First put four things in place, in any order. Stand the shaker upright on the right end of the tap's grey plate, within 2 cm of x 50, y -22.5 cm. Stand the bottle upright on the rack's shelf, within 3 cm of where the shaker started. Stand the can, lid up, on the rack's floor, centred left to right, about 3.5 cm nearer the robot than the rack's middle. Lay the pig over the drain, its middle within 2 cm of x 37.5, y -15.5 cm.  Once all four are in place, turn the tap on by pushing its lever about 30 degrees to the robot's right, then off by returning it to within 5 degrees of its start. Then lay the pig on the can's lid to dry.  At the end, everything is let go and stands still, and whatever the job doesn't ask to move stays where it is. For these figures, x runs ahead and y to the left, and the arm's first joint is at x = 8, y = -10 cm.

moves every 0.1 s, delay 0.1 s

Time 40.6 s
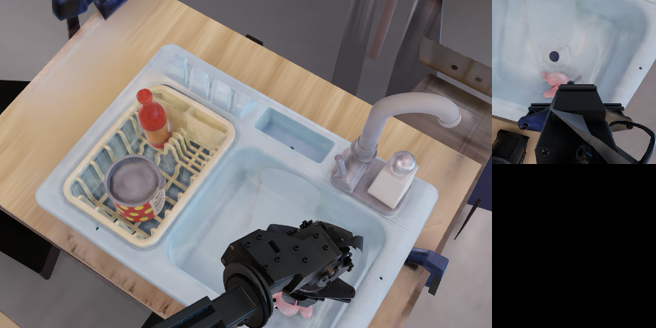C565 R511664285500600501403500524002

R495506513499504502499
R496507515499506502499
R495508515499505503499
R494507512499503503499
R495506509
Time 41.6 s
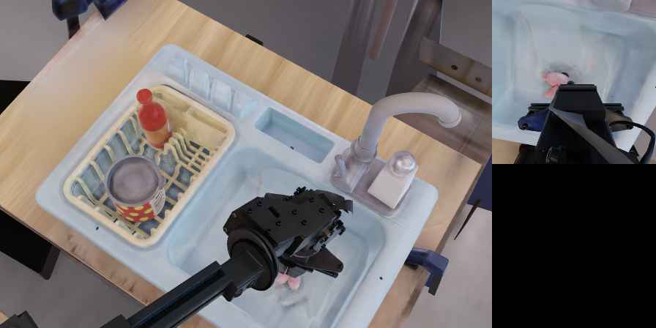C565 R509667294495600501407495537002

R498506505
R498504505
R499504504
R499504504
R498504504
R499503503
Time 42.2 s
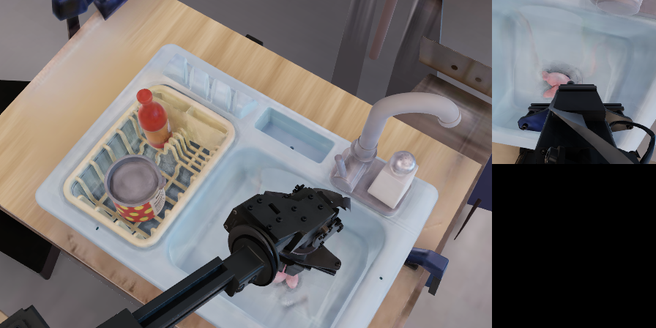C565 R509669295495600501407495537002

R499502501
hold
hold
hold
R500500500500500500522
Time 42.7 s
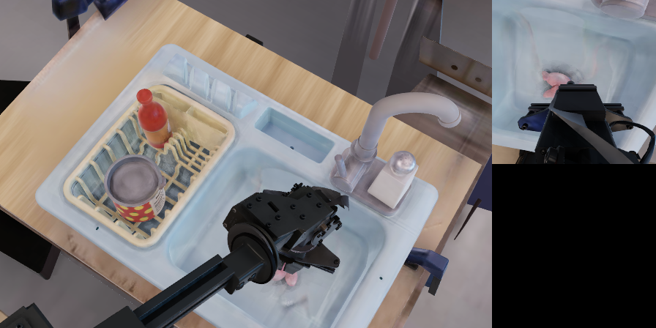C565 R509669296495600501407495537002

R500500500500500500522
R500500500500500500515
hold
hold
hold
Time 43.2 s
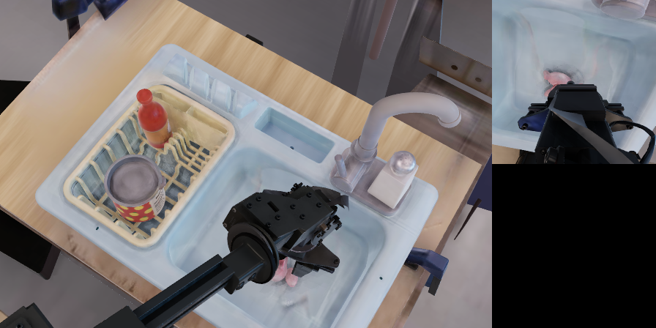C565 R509669296495600501407495537022

hold
R500489498
R501478497
R506470501504502498500
R509466505508504496500
R511467508513505493500
R512470510516506490500
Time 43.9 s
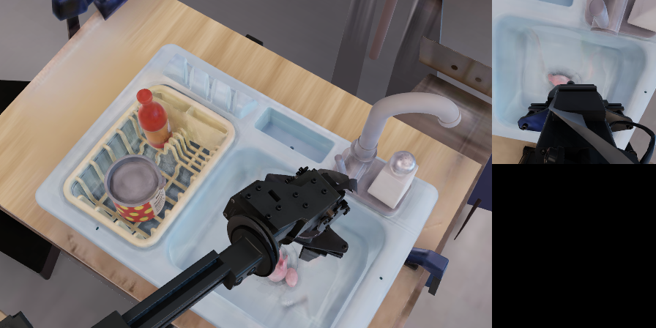C565 R510660299498600507407495537022

R512474508517506490500
R512475508517506490500
R512474512516505491500
R512472516515504491500
R509482512508502495500
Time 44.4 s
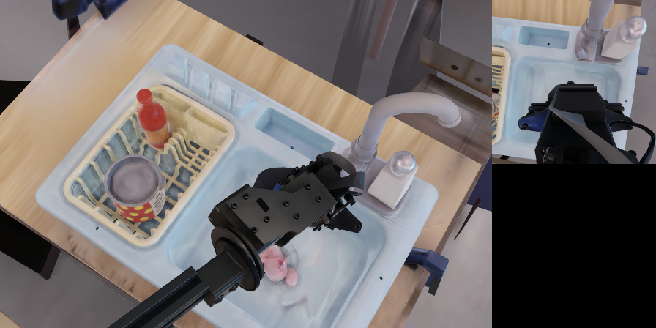C565 R515650306514593533410498544022

R505490508502501498500
R503498505
R503500505499500500500
R502501506498499501500
R502501505
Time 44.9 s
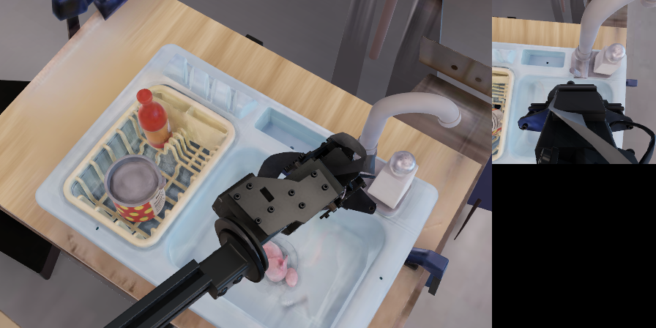C565 R519645310520590539412499547022

R501501502
hold
hold
hold
hold
hold
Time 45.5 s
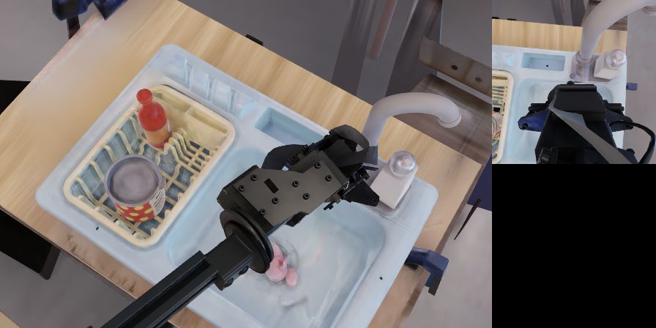C565 R519645311520590538412499547022

hold
hold
hold
R503500506
R507500512
R511502511
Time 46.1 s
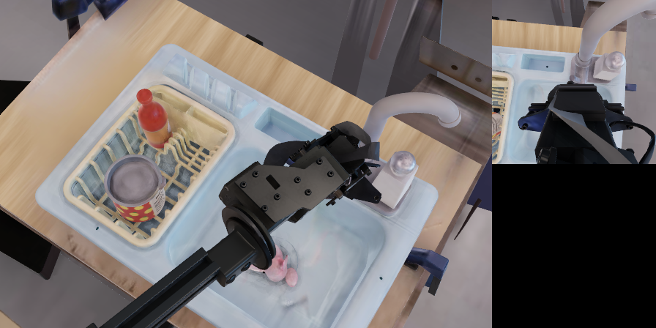C565 R520645312520590538412500547022

R511504506
R511503502
R508502501
R507501498
R508501496
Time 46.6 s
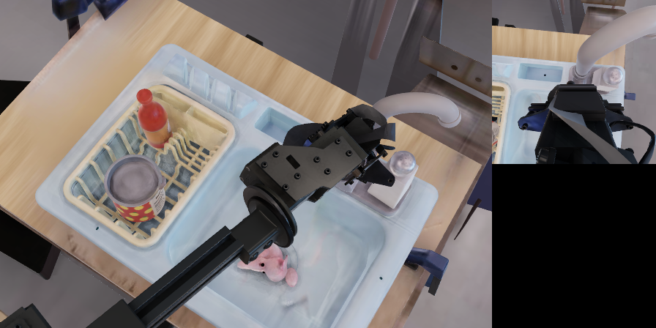C565 R523645316519590538411500546022

R509501494
R508501494
R508501495
R508501494
R506501495
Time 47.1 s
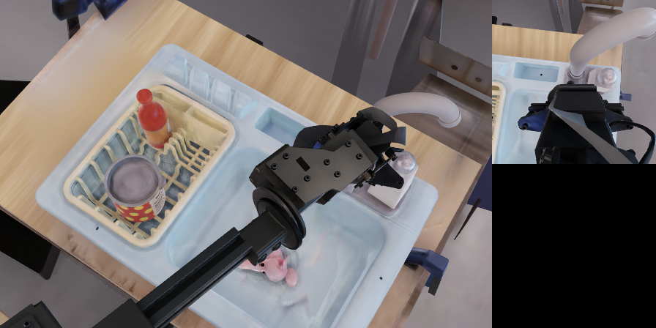C565 R525645315519591538411500545022

R505500496
R503500497
R503501497
R503501497
R503500497
R503501498
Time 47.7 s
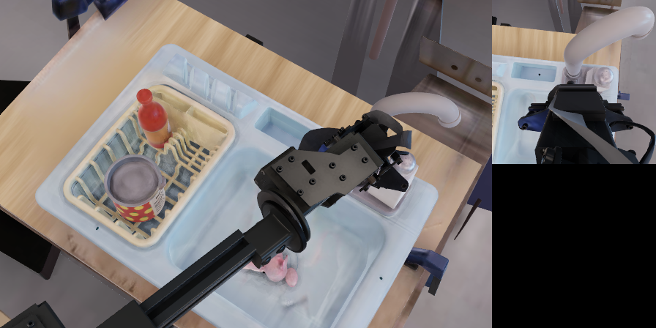C565 R526645314519591538411500546022

R501501499
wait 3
R495499503
R491496506501500499500
R490495508502500498500
R492496506
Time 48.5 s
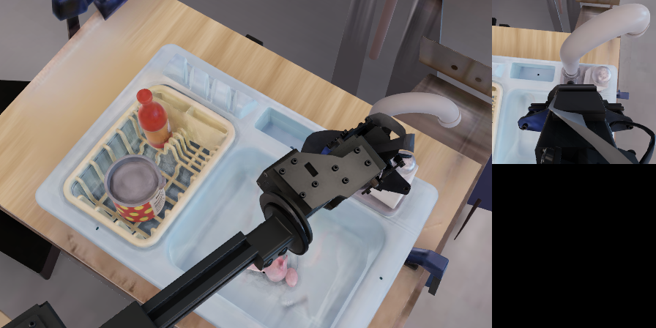C565 R526646314519591537412499547022

R490498506
R490497506
R490496507
R492495506
R492496505
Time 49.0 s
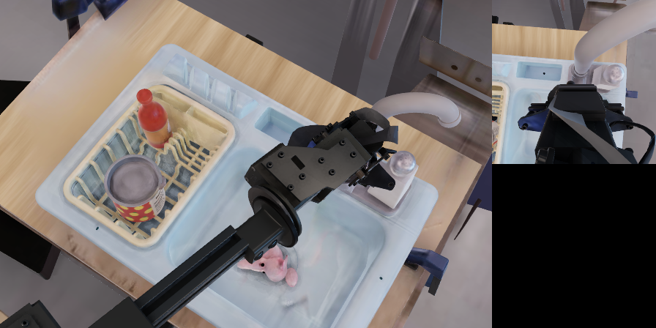C565 R523647316518591537412498547022

R491496506
R493496505
R495496504
R497496502
R497496502
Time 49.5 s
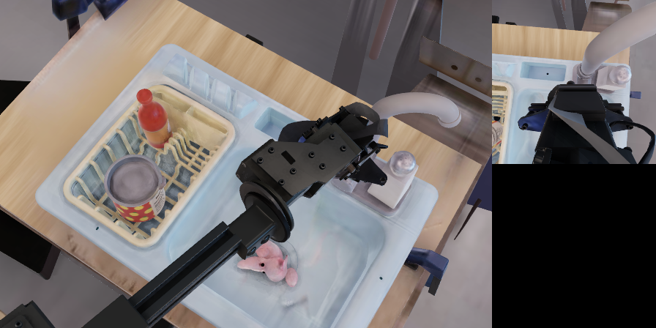C565 R522647317518591537412498547022

R497496503
R497496502
R498497502
R498497502
hold
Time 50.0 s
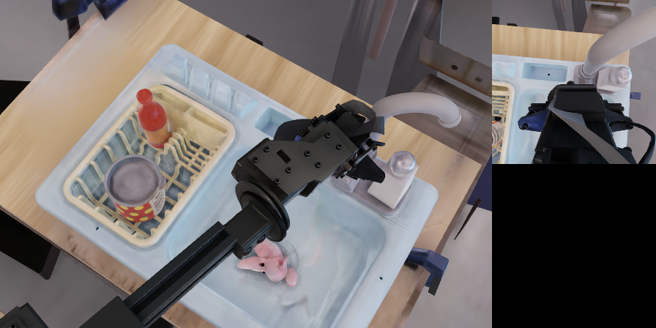C565 R521646317518591537412499547022

hold
hold
hold
R503500496500500500513
R506500493500500500513
R502500486500500500507
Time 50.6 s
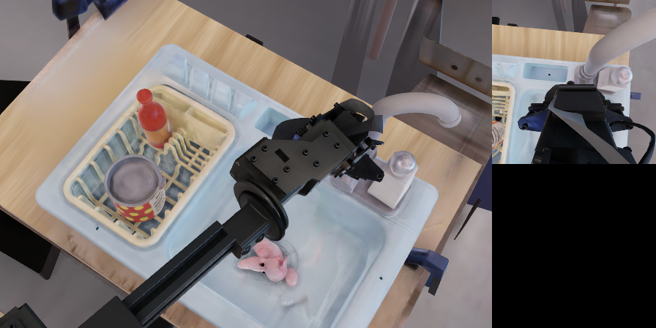C565 R521646317519591537411499546031

R496501481
R492505473496501502500
R489509468493500503500
R486515472487499506500
R486519477483499508500
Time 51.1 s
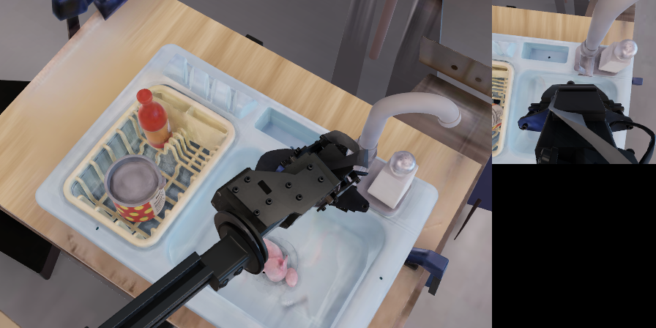C565 R517648310517592534410499545035

R487520481482498509493
R488520482482498509493
R490519485485498507494
R491520488488499506500
R492517490491499506500
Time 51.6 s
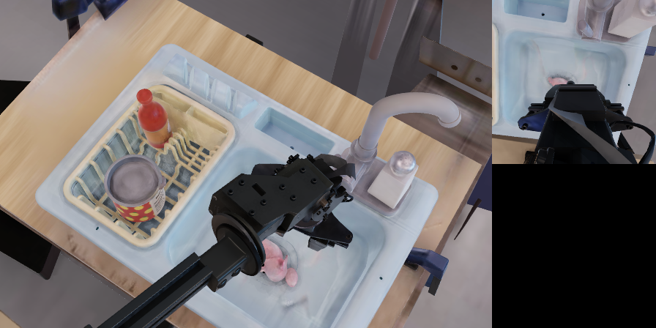C565 R511655299506599508409502542027

R493514491493499505500
R496510494495499503500
R498510496497499502500
R499511498
R499511498
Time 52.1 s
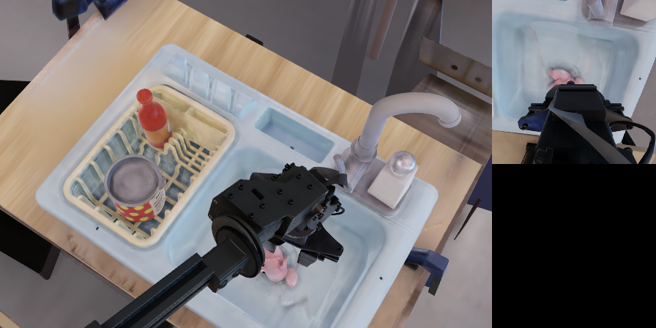C565 R509658296502600502409501541027

R499511498
R500511498
R501510499
R501508499
R500506499
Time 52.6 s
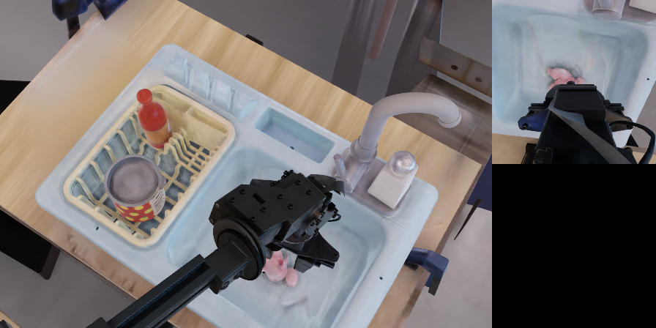C565 R508662296500600500409500541027

R500504499
R500504499
R501504499
R501504498
R500503499
hold
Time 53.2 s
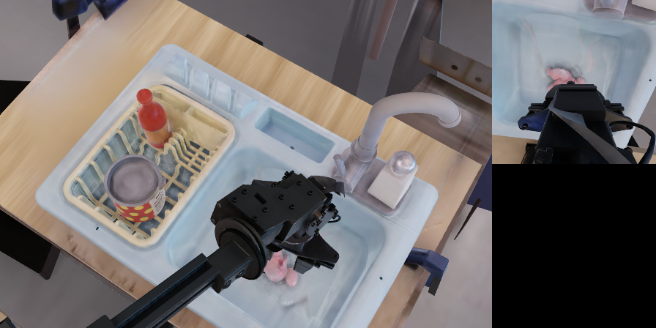C565 R508663296499600500409500541027

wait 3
R501506500
R501511500
R500513499
R500513499500499500500
R500510500
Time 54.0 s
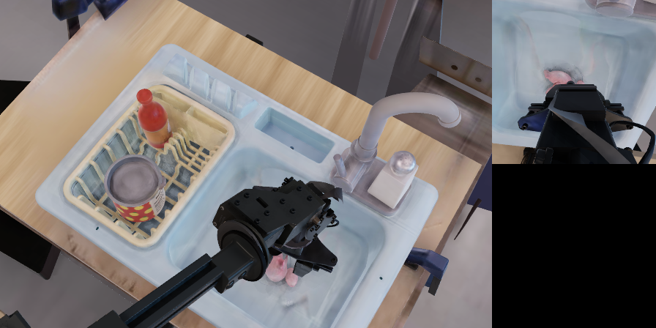C565 R508667296499600500409500541027

R500508499
R501504499500500500474
R500501500500500500474
R500500500500500500487
hold
